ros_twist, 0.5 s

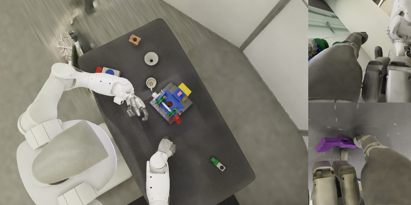R 410 -154 13, 4 -4 -100, -96 -29 -2, 23, tips -47 -82 194, -44 -110 193, -23 -77 97, -4 -81 91, 15 -88 82. L 373 40 184, -25 -73 64, 19 -68 -71, 28, tips -44 79 197, -42 115 196, -21 75 100, -1 76 94, 18 83 84. Camera 385 -87 1322, 8 14 -99, 87 -50 0

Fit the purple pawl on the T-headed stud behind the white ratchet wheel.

right_twist: {linear: {x: 0.000, y: -0.001, z: -0.002}, angular: {x: 0.00, y: 0.00, z: 0.00}}
right_gripper: {position: 0.000}
right_thumb: {thumb_x: 0.008, thumb_y: -0.016, thumb_z: -0.009}
right_index: {index_x: 0.006, index_y: 0.017, index_z: -0.008}
right_middle: {middle_x: 0.000, middle_y: 0.000, middle_z: 0.000}
right_ring: {ring_x: 0.000, ring_y: 0.000, ring_z: 0.000}
right_little: {little_x: 0.000, little_y: 0.000, little_z: 0.000}
left_twist: {linear: {x: 0.000, y: 0.000, z: 0.000}, angular: {x: 0.00, y: 0.00, z: 0.00}}
left_gripper: {position: 0.031}
left_thumb: {thumb_x: 0.000, thumb_y: 0.000, thumb_z: 0.000}
left_index: {index_x: 0.000, index_y: 0.000, index_z: 0.000}
left_middle: {middle_x: 0.000, middle_y: 0.000, middle_z: 0.000}
left_ring: {ring_x: 0.000, ring_y: 0.000, ring_z: 0.000}
left_little: {little_x: 0.000, little_y: 0.000, little_z: 0.000}
